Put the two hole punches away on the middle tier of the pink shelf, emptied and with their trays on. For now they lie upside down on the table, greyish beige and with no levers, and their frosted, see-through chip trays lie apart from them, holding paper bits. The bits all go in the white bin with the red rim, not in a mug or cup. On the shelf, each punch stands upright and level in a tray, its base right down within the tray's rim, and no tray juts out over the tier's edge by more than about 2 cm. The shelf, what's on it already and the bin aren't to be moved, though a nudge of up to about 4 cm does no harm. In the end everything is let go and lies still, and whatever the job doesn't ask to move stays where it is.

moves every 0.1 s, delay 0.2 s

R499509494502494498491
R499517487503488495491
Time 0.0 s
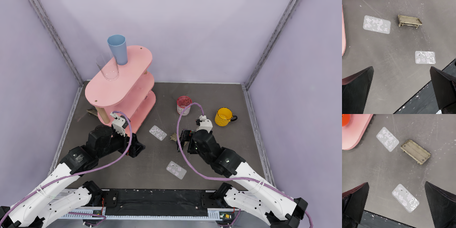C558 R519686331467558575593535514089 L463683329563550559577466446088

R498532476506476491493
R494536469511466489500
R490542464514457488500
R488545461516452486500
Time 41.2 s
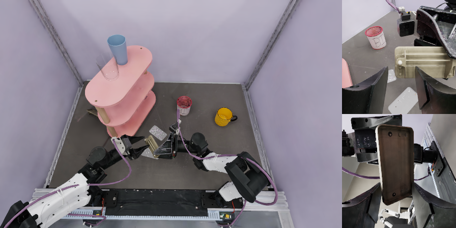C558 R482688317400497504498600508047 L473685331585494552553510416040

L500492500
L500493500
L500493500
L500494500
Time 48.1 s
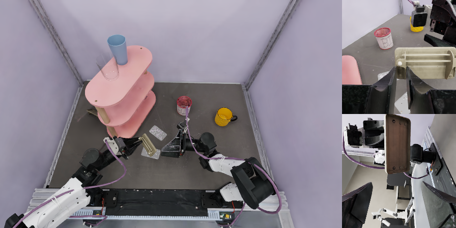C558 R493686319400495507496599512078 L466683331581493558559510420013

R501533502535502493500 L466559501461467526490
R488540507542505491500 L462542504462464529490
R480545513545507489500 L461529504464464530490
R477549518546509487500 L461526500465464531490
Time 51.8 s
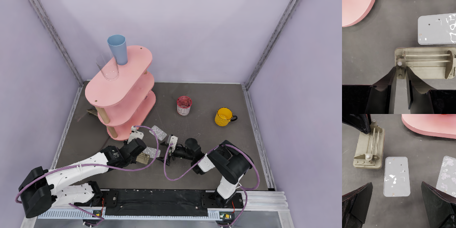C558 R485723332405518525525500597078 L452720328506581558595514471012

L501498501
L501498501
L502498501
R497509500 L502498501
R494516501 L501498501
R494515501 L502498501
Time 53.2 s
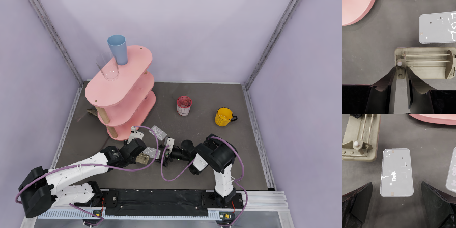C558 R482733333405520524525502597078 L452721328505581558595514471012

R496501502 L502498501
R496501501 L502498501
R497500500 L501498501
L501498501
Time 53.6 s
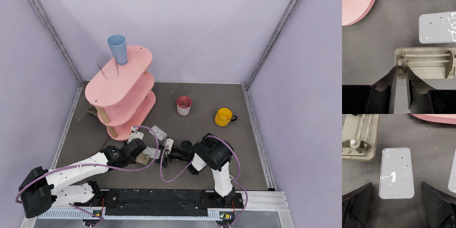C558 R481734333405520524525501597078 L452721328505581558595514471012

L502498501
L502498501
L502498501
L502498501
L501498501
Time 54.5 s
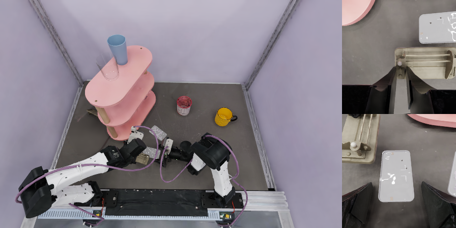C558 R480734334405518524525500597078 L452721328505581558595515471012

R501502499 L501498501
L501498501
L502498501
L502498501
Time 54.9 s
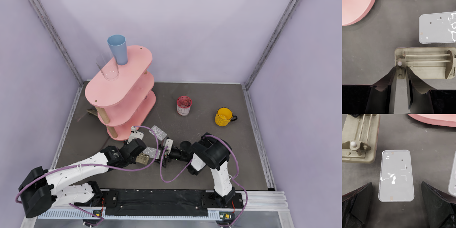C558 R480734334405518524525500597078 L452721328505581558595515471012

L501498501
L501498501
L501498501
L502498501
L502498501
L501498501
L501498501
L502498501
L501498501
L501498501
L502498501
R501501499500500500462 L502498501
R501501499500500500462 L502498501
R501500500500500500473 L502498501
R500500500500500500487 L502498501
R500500500500500500487 L501498501
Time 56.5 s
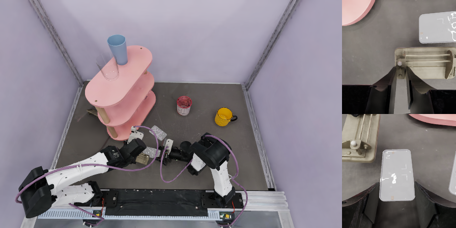C558 R480734333405518524525500597054 L452721328505581558595515471012

R500500500500500500487 L501498501
L503500516505501499490
L505501531510501499490
L506501534511501499490
L507506540514502498490
L507511542516504497490
L505512537514504497490
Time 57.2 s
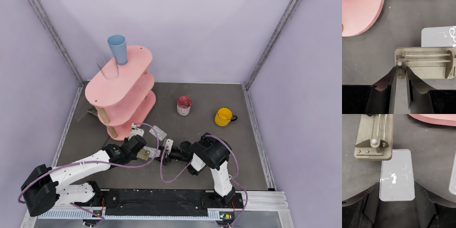C558 R480734333405518524525500597054 L453721334505578563595516473012

L504516528513504497490
L507515521514505496490
L506518512510504496490
L502519506506503498490
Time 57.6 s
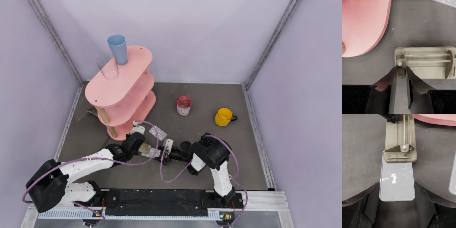C558 R480734333405518524525500597054 L453726343507571570595517473012

L501514501503502498490
L500512497502501499490
L497513489
L496514483
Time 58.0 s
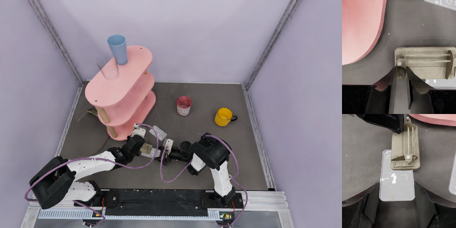C558 R480734333405518524525500597054 L454730345510567573594517472013

L495515478498501502490
L495515474497503503490
L495515473495503504490
L494515472494503504490
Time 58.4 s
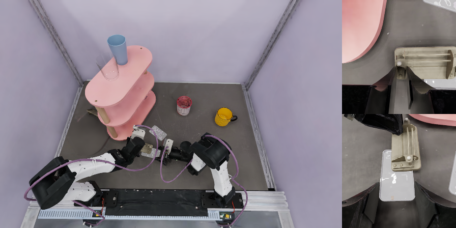C558 R480734333405518524525500597054 L455730343510565575595516473013

L493515473494502504490
L492515473493501505490
L492515475491501506490
L492516476489501506490
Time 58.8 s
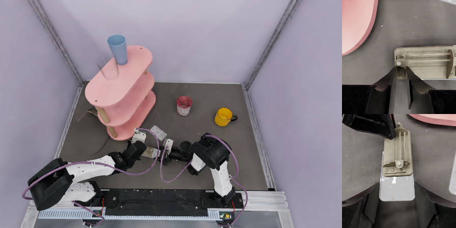C558 R480734333405518524525501597054 L456731339511565575595516472013

L495516477487502507490
L497517477485503508490
R501500503 L501517479484503507490
R501500503 L503517480484503506490
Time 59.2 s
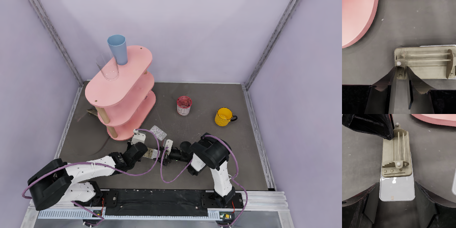C558 R480734332404518523523501597054 L455731338508568573596516476013

R501500502 L507517482485503504490
L511516484487504502490
L515515485489505500490
L517514486491505499490
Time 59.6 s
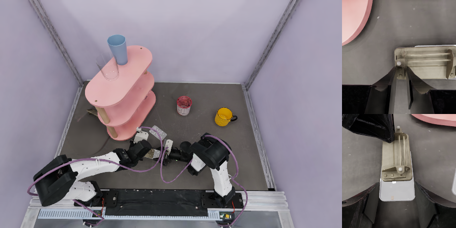C558 R480734332404518523523501597054 L458731337505573569596516476013

L519513486492504499490
L521512487492504499490
L521511487492504498490
L519510487493504498490
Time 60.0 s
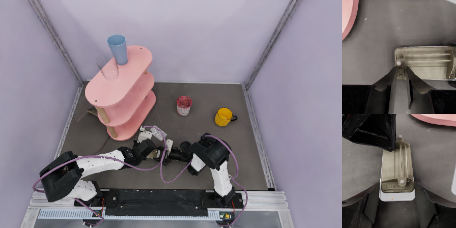C558 R480734333404518523524501597054 L463732337507575566596514475013

L517510487493503497490
L519510487494504495490
L516513487493503491490
L513515486492503487490
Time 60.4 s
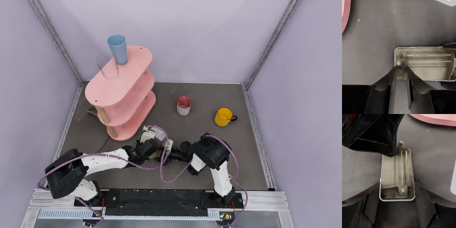C558 R480734333405518524524501597054 L465733337505576565596515475013

L513516486492503486490
L511516487492503486490
L510514488492504488490
L507513489492504489490
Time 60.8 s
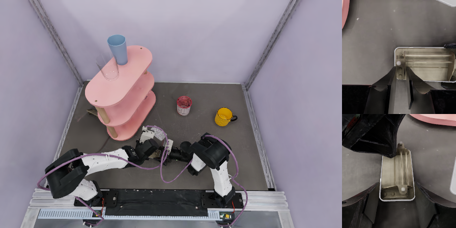C558 R480734333405518524524501597054 L465734337506576564597512477013

L505512490492504489490
L505512489493504490490
L505512489494504492490
L506511489494504494490
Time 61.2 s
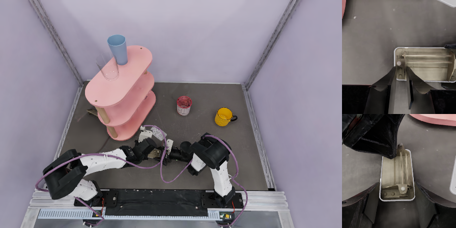C558 R480734333405518524525501597054 L465734337510577563597506477013

L505511489495504495490
L505511489495504495490
L505511489495504495490
L505511489495504495490
L505511489494504495490
L505511489495504495490
L503506494497502497490
L500500500500500500490
L500500500500500500534
L501501499499500500534
L501501499499500500530
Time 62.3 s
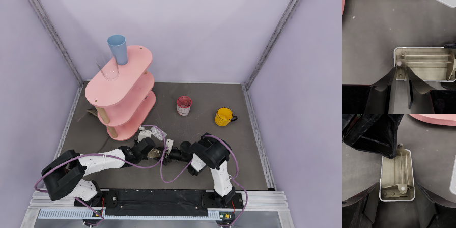C558 R480734333405518524525501597054 L465735337511577563597504477015

hold
L499503498
L498504497
L498503498
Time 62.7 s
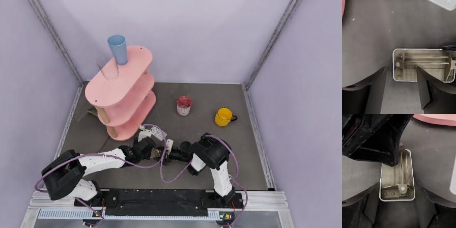C558 R480734333405518524525501597054 L465734338512577563597504477046

L498503498
L498503498
L498503498
L498503498
L498503498
L498503498
L498502498
L499502498
L499502498
L499502498
L499501498
L499501498
L499501498
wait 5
L499494495
L499488492
L498477487
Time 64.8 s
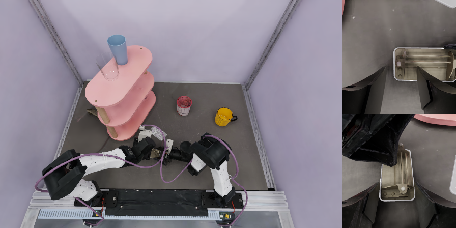C558 R480734333405518524525501597054 L465734337511577562597505477046

L499467483
R500493500 L497454479502501498500
R500486500 L493447476503501498500
R500475500 L466451482506499498500
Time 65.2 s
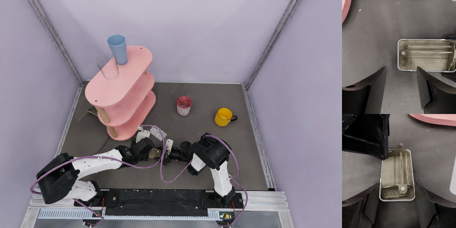C558 R480734333405518524525501597054 L463730334511578561597504477046

R500466500 L442458488509497498500
R502454510503501502490 L423469495512495498500
R503447520504502503490 L412481499512495500500
R507443536503503503490 L416489503509497503500
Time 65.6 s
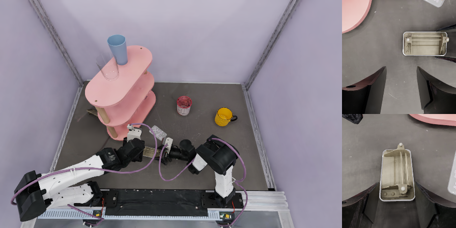C558 R481730333405522524525503597054 L456712330517572568598496479046

R510441550503504503490 L425492505505499504500
R512441555503504502490 L435493509500501505500
R513443554502504501490 L443496512496502504500
R512444550502503501490 L447494519492501503500
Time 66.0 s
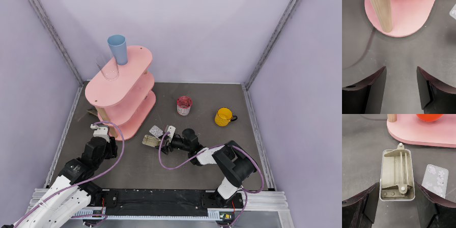C558 R483715345407520531532502595054 L425704333506560579600494497046

R512442549502502501490 L449484529491499502500
R513440550503502501490 L453478545491495499500
R513438552504502501490 L455477555491490497500
R511446547504502501490 L464479566493485491500
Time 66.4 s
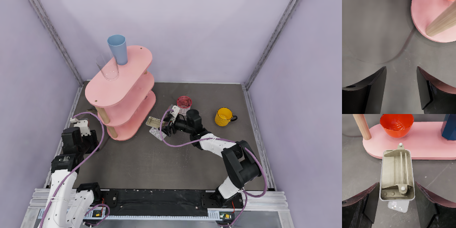C558 R488700364410521538540504592054 L403703338491570571599498514046

R509458542502501500490 L470479572495480486500
R505474532501500499490 L482478577498476480500
R501480526501499499490 L490479579500473475500
R494485517 L498484572500473474500
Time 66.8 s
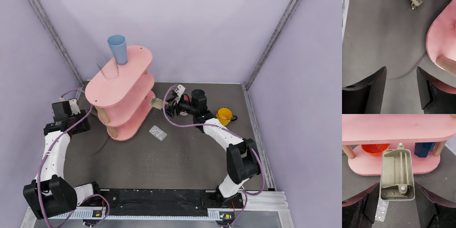C558 R492682380412519544546502589054 L390699359488579560595492530046

R488487512504498501490 L504488565500474473500
R489489507505497501490 L508491550500478476500
R492489506506498502490 L511492540500483479500
R493486504506498502490 L513494528500488483500
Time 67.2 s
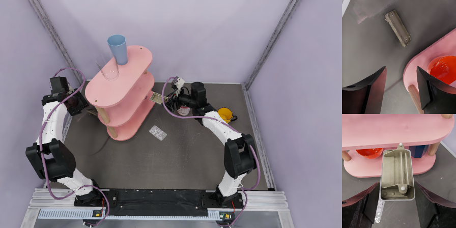C558 R492681386413522545547505588054 L386695383489582556580474554046

R493484504507498502490 L513494522500491486500
R493483504508498503490 L512496514500495490500
R493483504508498503490 L511497508500498493500
R493484504508498503490 L510498504501501496500
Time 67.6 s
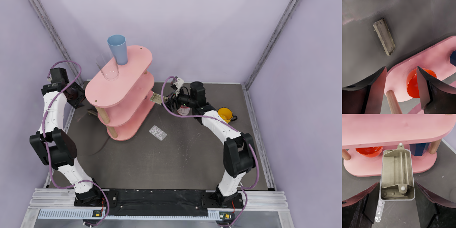C558 R492682386413524544547506588054 L386693392491583554567464565046

R493484504508498503490 L509498504501502497500
R493483504508498503490 L508497505502502498500
R493484504508498503490 L508497505502502498500
R493483504508498503490 L508497505502503498500
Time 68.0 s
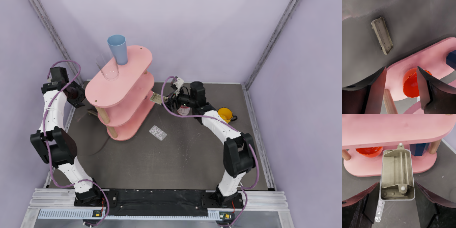C558 R492682386413524544547506588054 L387693393492584553564463568046

R493484504508498503490 L508497505502503498500
R493484504508498503490 L508497505502503498500
R493484504508498503490 L508497505502503498500
R493484504508498503490 L508497505502503498500
R493484504508498503490 L509497505502503498500
R494484504508498503490 L509497505502503498500
R495484504507498502490 L509497505502503498500
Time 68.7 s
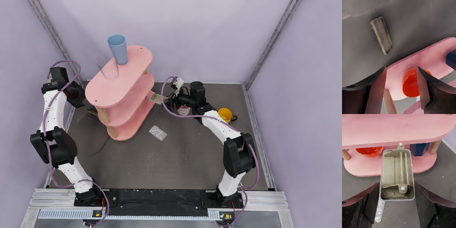C558 R492682386413523544547506588054 L387693393493584553564463568046

R497487503506499502490 L508497505502503498500
R498490502505499501490 L508497505502503498500
R498494501504499501490 L507498504501502499500
R499495500503499501490 L506498504
